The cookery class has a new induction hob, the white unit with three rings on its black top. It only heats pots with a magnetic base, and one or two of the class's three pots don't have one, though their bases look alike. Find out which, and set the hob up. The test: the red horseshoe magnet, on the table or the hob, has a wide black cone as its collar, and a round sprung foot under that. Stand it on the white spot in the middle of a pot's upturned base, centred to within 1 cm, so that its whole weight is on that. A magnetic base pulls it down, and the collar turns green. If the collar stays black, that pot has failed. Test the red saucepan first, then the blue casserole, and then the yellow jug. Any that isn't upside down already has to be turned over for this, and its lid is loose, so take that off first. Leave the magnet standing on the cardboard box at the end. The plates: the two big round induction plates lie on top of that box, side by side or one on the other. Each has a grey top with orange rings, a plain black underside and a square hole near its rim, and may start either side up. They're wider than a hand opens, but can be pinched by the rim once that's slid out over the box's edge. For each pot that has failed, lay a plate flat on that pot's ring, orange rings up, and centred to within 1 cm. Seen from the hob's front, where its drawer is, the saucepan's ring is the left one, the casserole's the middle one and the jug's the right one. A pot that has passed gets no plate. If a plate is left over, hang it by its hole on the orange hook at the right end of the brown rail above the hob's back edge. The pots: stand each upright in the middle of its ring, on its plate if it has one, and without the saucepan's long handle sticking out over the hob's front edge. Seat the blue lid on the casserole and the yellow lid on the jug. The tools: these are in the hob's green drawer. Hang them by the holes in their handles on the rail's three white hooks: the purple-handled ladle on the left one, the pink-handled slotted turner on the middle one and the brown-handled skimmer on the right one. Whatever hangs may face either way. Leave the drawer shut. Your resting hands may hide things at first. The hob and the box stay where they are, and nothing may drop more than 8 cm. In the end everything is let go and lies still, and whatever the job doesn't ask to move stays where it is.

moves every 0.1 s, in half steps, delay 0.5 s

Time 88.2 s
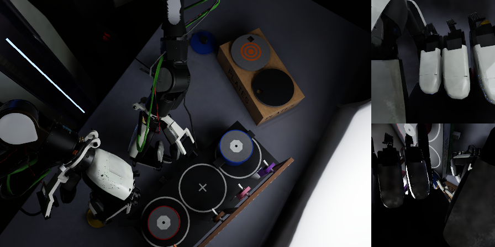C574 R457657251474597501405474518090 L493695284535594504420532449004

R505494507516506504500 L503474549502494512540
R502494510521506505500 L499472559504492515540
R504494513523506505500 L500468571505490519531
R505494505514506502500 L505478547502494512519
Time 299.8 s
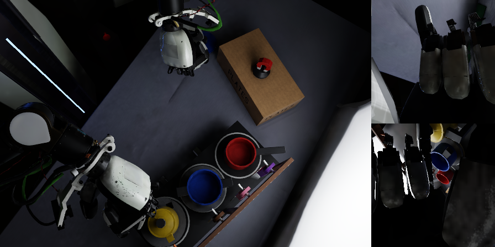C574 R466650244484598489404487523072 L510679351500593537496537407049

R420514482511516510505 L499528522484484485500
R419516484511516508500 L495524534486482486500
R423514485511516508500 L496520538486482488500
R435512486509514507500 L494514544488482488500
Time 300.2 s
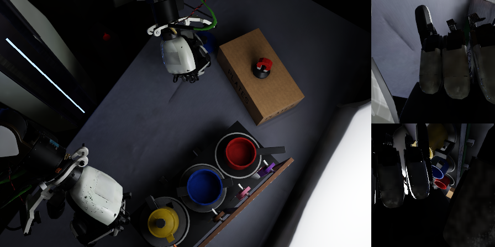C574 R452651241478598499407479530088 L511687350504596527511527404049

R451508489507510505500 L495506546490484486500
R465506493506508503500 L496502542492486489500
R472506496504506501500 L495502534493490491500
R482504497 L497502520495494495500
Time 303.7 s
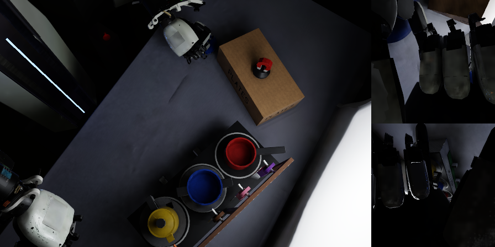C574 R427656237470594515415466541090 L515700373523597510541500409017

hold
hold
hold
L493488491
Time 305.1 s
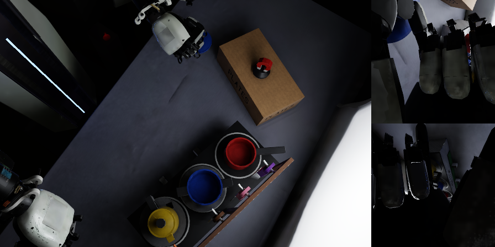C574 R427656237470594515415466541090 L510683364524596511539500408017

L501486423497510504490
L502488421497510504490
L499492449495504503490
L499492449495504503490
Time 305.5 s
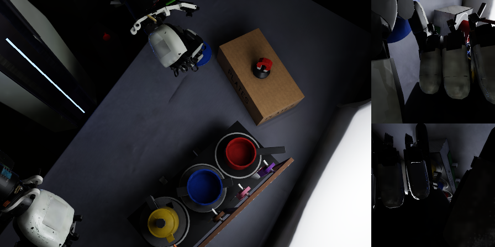C574 R427656237469594515415466541090 L509677350526596509533501405017

L503490440500508502490
L505484422496510501490
L499492449495506503490
L499492449497506504490
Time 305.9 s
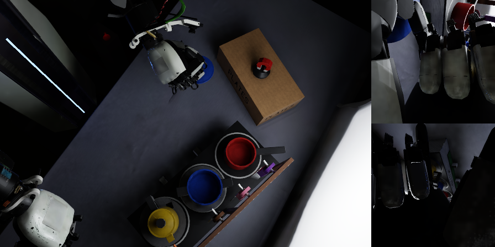C574 R427656237469594515415466541090 L510674337527596508526501403017

L503488438500508502490
L506482420497508504490
L500492447497506504490
L498492447495506503490
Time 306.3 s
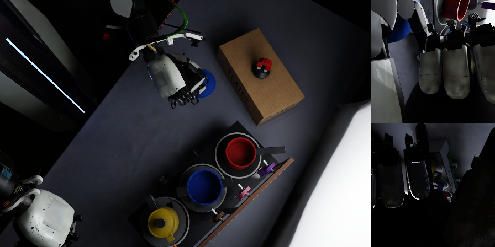C574 R427656237469594515415466541090 L510671327527596506521500402017

L503488438500508502490
L505482422498510502490
L500490447495506503490
L499490449498506502490
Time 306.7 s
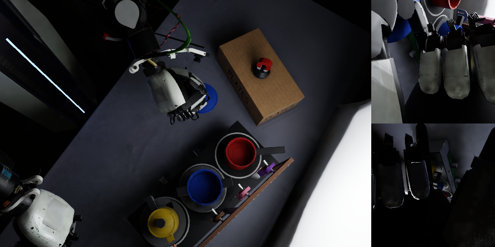C574 R427656237469594515415466541090 L511669314527596505515500401017

L505486438500508500490
L506482420498510502490
L500488445497506504490
L500490447497506504490
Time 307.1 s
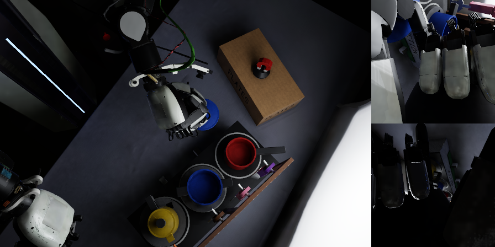C574 R427656237469594515415466541090 L511666303527596503509500400017

L503486438498508502490
L505480422498508502490
L500486445498506502490
L500488447498506502490
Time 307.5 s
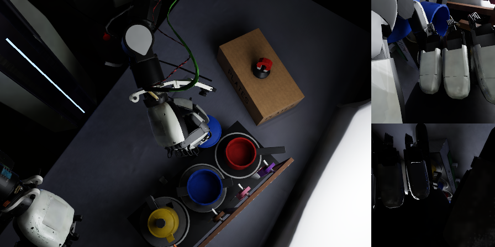C574 R427656237469594515415466541090 L512664292527596502504501400017

L503488442500508500490
L505484436498508502490
L500486447497506504490
L500494458497504504490
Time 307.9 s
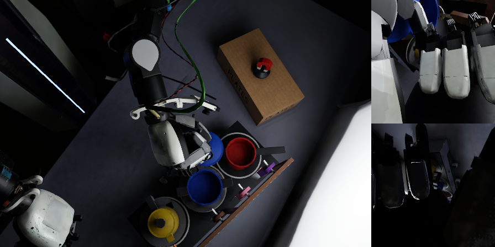C574 R427656237469594515415466541090 L512662281527596500499500400017

L501500464
L503502468498504500490
L502500474
L501500480
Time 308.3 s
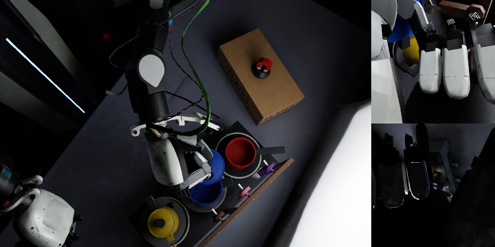C574 R427656237469594515415466541090 L513660271527596499493501400017

L502500486
L501504490
L501508492500502500490
L501510492
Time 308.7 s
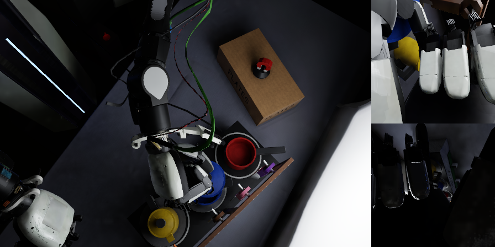C574 R427656237469594515415466541090 L513660265527596498491500400017

L501512494
L501506494
L501500496
L501498496
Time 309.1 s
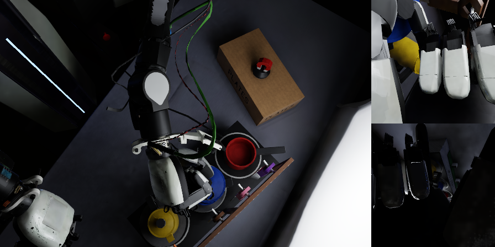C574 R427656237469594515415466541090 L513661263526596497490500400017

hold
L500496498
L500496498
hold
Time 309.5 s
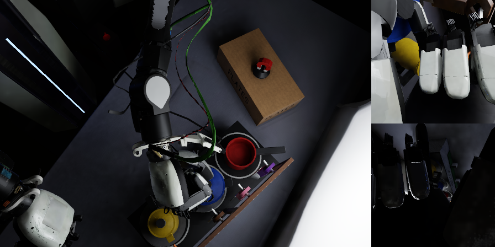C574 R427656237469594515415466541090 L513663262526596498490500401017

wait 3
L502506498
L502512498
L502514498
L500512500
L500510500
L500510498
L500512498
L500508498500500500531
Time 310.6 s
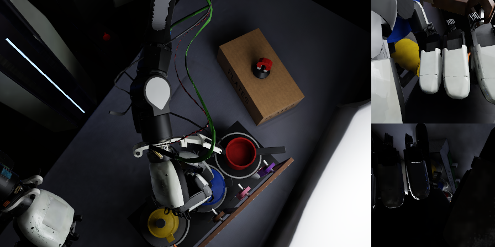C574 R427656237469594515415466541090 L513664262526596497490500401017

L498508500500500502531
L498508502500500502522
L500504502500500500514
L500504502502500500510
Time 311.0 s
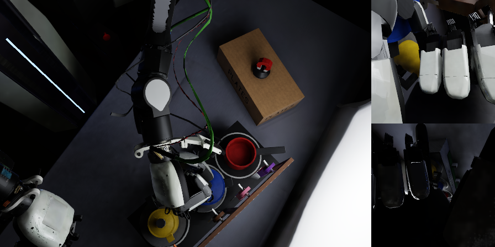C574 R427656237469594515415466541090 L513665262527596497490500401017

L500504502502500500507
L500504502502498502506
L500504502500498502505
L500504502
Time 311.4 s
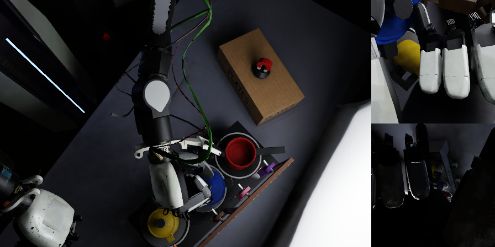C574 R427656237469594515415466541090 L513666261527596496489499401034

hold
L500504502
L500504502
hold
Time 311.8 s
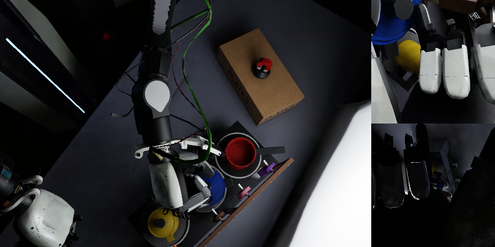C574 R427656237469594515415466541090 L513666261527596496489499401038

L500504502
L500504502
L500504502
L500504502
L500504502
L500504502
L500504502
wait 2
L498498502
L493494503
L487478504
L479462503
L477454519500494502500
L479454535501490504500
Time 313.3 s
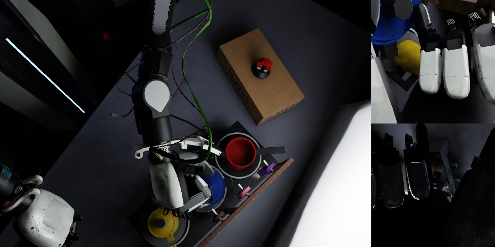C574 R427656237469594515415466541090 L513666261527596496489499401038

L488468557505484507500
L498480570505480509500
L502488571505480507500
L504490571505480507517
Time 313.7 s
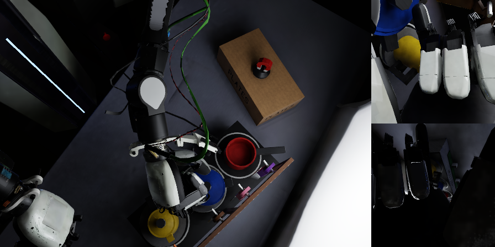C574 R427656237469594515415466541090 L510663263526597498490500400038

L501490573505480507517
L503490575505478507514
L503492547503486505509
L503492547503486505523
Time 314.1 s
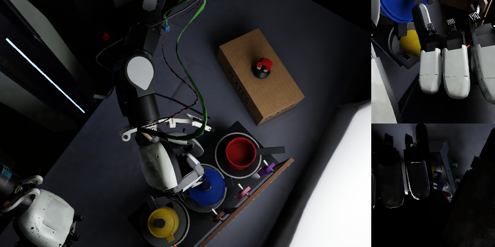C574 R427656237469594515415466541090 L508659274521598503501503400038

L501492561503482507522
L499492573503480508516
L505492549503486505510
L505492549503486505523
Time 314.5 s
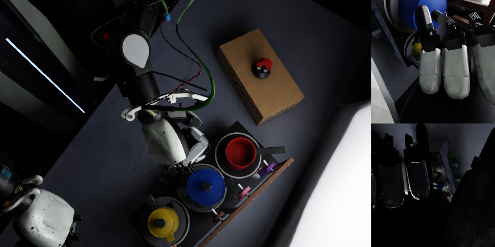C574 R427656237469594515415466541090 L508658288515598510515508401049

L501492559503482507522
L499492575505478509516
L505494551503486505510
L503494549501486504512
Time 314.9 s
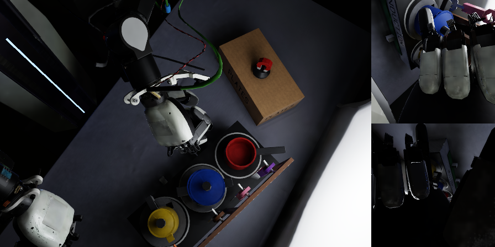C574 R427656237469594515415466541090 L509658299509599514526512404065

L501494561503482507510
L499494575505478509508
L503494549503484505506
L503494547503486505500
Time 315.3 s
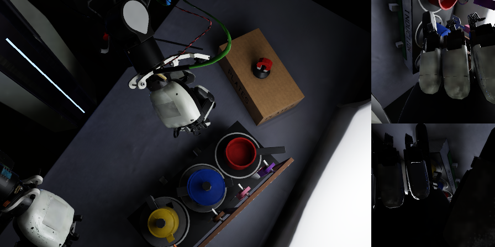C574 R427656237469594515415466541090 L509657310502598519536517408082

L501494559503484507500
L501494575505478509500
L503496551503484505500
L501496545501486504500
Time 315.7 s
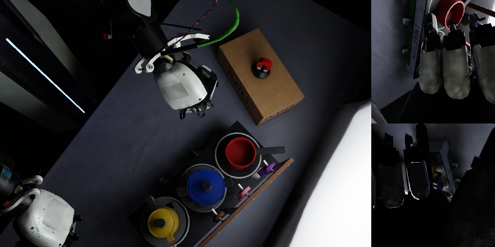C574 R427656237469594515415466541090 L509657322496598522545521413089

L499496546501486506500
L501496551503484507500
L503496545503486505500
L502496531501492504500
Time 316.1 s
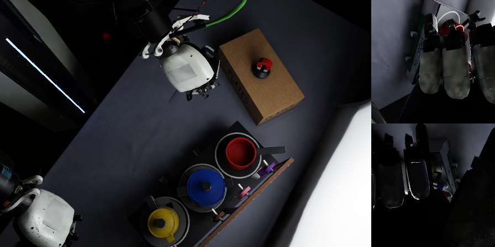C574 R427656237469594515415466541090 L509657333488596524554526420090

L500496524500494502500
L499496520500494502500
L499496518500494502500
L500498514500494502500
